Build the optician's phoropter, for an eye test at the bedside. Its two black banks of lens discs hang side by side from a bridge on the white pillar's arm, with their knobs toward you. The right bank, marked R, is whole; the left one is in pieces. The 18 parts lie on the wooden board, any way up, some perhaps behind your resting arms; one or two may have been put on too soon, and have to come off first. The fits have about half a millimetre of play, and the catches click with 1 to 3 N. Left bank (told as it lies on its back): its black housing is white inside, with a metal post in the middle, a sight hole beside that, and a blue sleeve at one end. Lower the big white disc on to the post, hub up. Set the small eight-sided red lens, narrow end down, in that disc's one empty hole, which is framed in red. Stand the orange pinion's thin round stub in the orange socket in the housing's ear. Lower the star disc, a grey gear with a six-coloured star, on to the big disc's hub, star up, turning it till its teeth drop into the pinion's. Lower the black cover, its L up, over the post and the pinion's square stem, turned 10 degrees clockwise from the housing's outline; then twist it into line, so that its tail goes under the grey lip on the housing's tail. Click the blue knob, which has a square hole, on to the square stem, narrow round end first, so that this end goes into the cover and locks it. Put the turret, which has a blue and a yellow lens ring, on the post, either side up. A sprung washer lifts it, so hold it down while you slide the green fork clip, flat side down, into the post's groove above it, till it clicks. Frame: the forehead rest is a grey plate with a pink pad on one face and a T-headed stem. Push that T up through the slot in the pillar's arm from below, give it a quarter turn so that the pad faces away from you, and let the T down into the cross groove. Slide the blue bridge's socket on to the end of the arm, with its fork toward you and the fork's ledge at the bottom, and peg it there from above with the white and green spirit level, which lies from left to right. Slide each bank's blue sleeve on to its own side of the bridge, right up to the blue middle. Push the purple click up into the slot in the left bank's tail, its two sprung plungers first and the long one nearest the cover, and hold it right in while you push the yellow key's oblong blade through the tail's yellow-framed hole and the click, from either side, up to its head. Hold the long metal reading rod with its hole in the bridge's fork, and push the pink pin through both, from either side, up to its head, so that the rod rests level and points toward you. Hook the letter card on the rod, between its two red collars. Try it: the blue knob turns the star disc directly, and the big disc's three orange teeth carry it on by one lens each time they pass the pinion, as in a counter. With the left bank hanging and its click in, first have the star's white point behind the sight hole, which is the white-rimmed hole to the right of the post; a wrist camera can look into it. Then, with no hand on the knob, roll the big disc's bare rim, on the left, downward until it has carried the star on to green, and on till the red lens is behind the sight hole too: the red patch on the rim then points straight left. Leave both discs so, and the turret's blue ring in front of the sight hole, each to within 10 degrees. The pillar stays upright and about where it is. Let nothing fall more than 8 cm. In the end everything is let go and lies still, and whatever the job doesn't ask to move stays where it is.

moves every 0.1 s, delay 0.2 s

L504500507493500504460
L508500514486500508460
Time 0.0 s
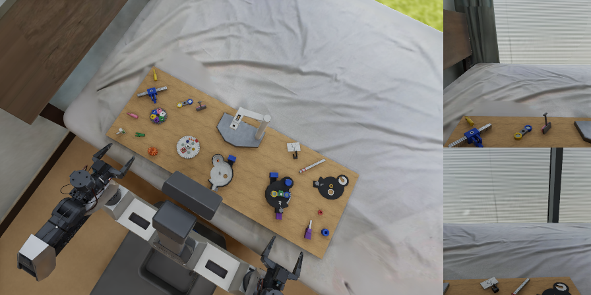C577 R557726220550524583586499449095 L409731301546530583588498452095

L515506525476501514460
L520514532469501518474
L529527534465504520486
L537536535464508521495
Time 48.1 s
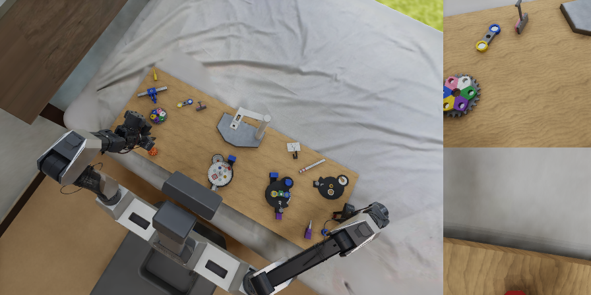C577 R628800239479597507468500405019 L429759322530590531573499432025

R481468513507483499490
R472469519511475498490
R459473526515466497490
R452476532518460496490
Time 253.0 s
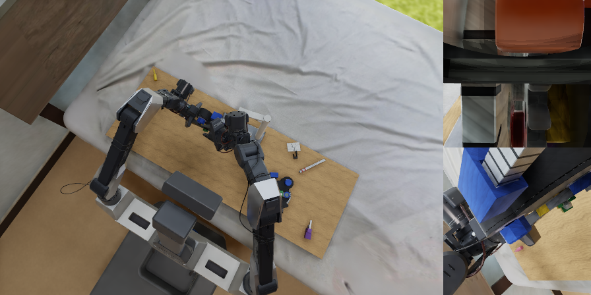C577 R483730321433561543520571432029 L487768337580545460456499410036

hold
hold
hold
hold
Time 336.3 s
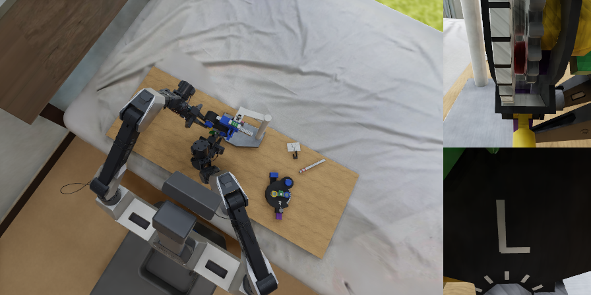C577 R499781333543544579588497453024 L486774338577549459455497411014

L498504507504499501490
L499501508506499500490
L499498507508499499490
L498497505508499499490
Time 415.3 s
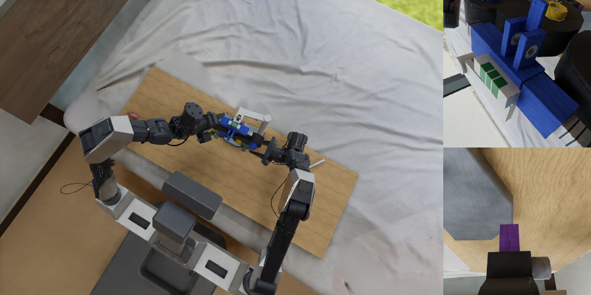C577 R534765313422551538456499410045 L497725333567557548433574504030

R535492486504499486486 L446521514495481514500
R534503485506496478486 L446526514495481514500
R531513484508492469492 L447530513494481514500
R530521485510490461500 L447532514495481514500
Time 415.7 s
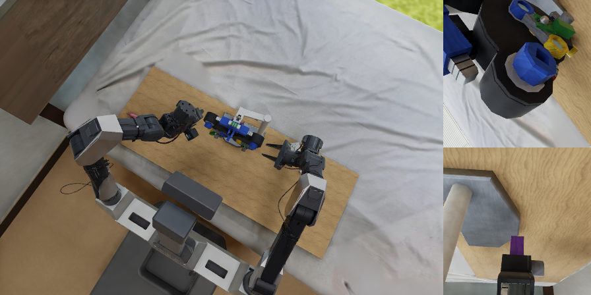C577 R547762308429560538459509409035 L476733339540572557422560479030

R530524485509489458500 L447533514495481514500
R529523484507488458500 L446535513495481515500
R527523484505487458500 L445535513495481515500
R526525483503488459500 L445535512495481515500
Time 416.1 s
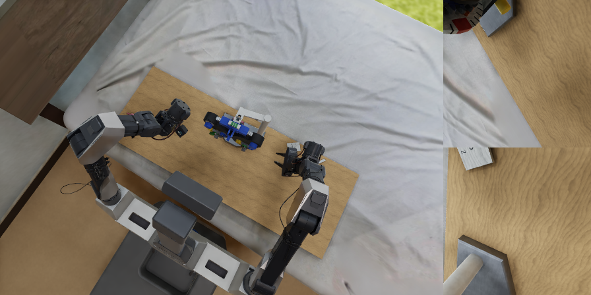C577 R562773301466586538487536408031 L456744344511580558422543455030

R525529482499489459500 L445535512496481515500
R526533480495490459500 L445536512496481515500
R524533481493492461500 L446538511495482515500
R523536480491494463500 L447540510495482515500
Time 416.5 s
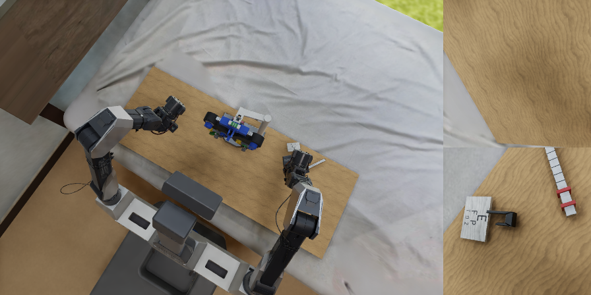C577 R575783295518591538526533409031 L437756349481582554430527434030

R517533483491496470500 L449542509496483514500
R513529486491498477500 L451544509496485514500
R506518492495499489500 L454545508496486513500
R499510496 L457545507496486512500
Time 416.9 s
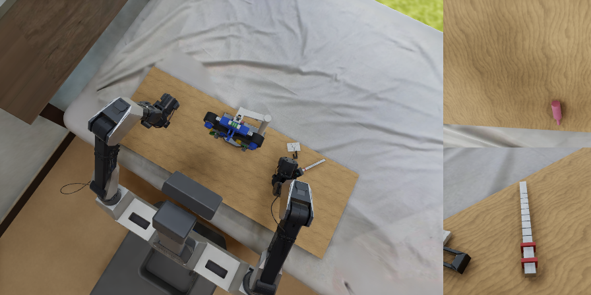C577 R586794289558575532543506410031 L418770353456578543443513419030

R499502499 L465538506497489510500
R500498501 L471532505497492508500
L483518502498495504500
L492508500499497502500
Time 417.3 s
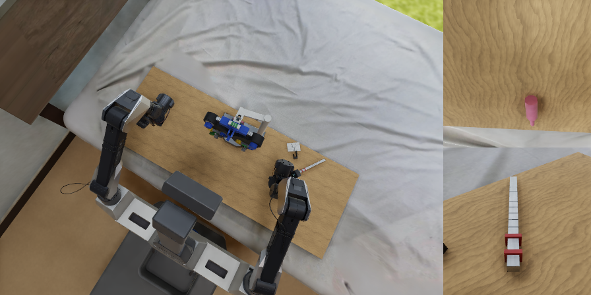C577 R587798287562572529543500410031 L404784356439572532456503410030

L498501500
hold
hold
hold
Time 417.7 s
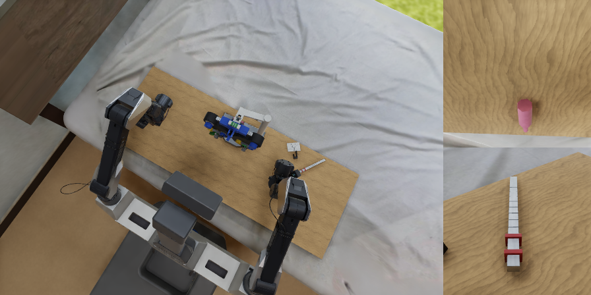C577 R587798287562572529543500410031 L401788356436571530459501409030

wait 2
R511496506 L497508501
R522492511501501499500 L495516502500498499500
R533490515 L491522502
R537493513 L489523502499498500500
R529496508 L491517501
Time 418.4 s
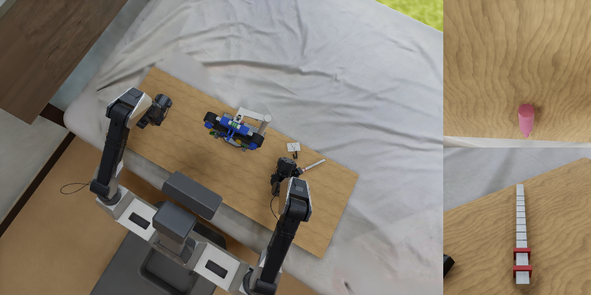C577 R590796291562572531544501410031 L399791357436571529460502408030

R524501506 L491515501
R521506506 L491513502
R519508505 L491511501
R516511502 L493509499
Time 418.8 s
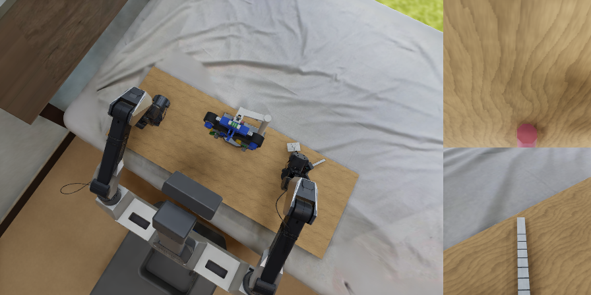C577 R600793296563571532544502410031 L396797359435571529461502408030

R511512501 L495507500
R509513499 L496506499
R507512499 L496505499
R506509498 L497503499
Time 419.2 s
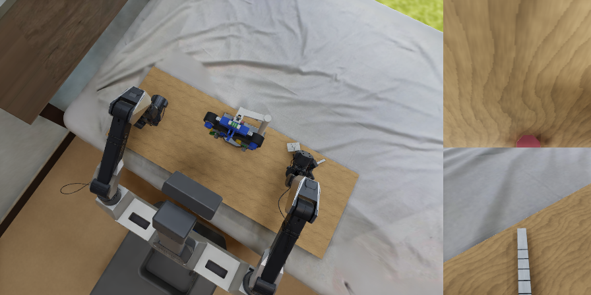C577 R605795298563571532543502410031 L394799359435571528462502408030

R505508498 L498502499
R506508499
R507509500
R506509498 L501501498
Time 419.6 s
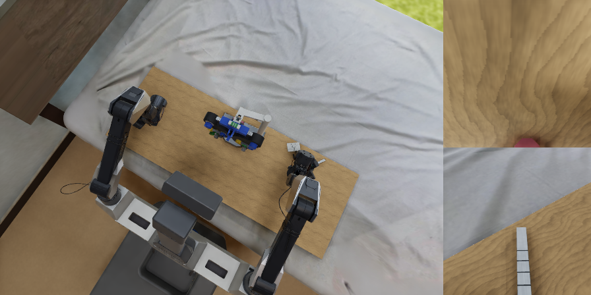C577 R607797298563571532543502410031 L393800360435571528462502408030

R504507497499500500469 L501501499499500500469
R502505497499500500469 L500501499499500500469
R502504497499501500484 L500501499499500500483
R502503498499501500492 L501501500500500500487
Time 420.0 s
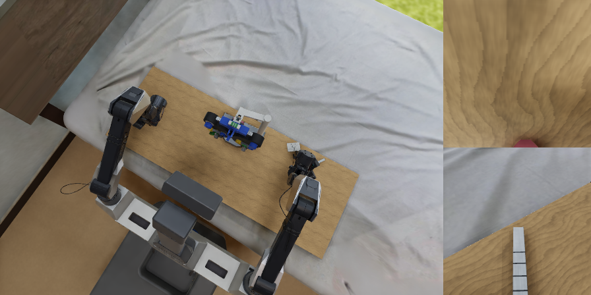C577 R608799299563571532543501410013 L393800359435571528462501408015

R501504498499501500492 L501501500500500500487
R501503498499500500492 L501501500500500500487
R500503497
R501503497
